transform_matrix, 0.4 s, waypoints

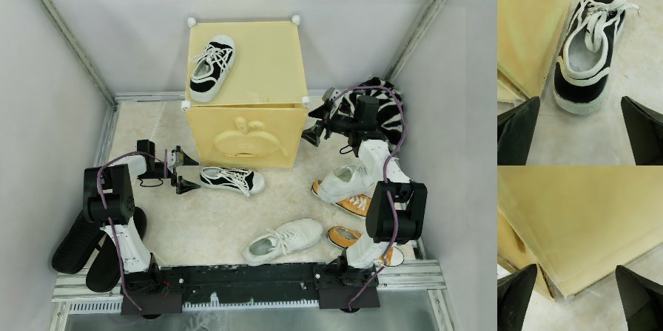R 445 -202 226, 49 84 -22, 86 -51 -2, 86. L 354 177 63, 11 -97 -23, -99 -11 0, 85. Camera -113 4 996, 47 -1 -88, -3 -100 0
right matrix: 0.126 0.861 0.493 0.445 0.176 -0.509 0.843 -0.202 0.976 -0.019 -0.215 0.226; gripper: 0.086
left matrix: 0.027 -0.994 0.110 0.354 -0.229 -0.114 -0.967 0.177 0.973 0.001 -0.230 0.063; gripper: 0.085

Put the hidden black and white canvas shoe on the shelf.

right matrix: 0.135 0.855 0.501 0.445 0.182 -0.518 0.836 -0.202 0.974 -0.022 -0.225 0.225
left matrix: 0.046 -0.993 0.108 0.341 -0.262 -0.117 -0.958 0.150 0.964 0.015 -0.265 0.033; gripper: 0.086
